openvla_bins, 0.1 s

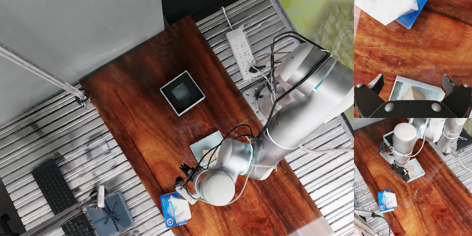R 70 252 1378, -13 10 99, -73 -68 -3, 96. Camera 1503, 0 -9 -100

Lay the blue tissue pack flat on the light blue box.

117 147 129 133 118 96 255
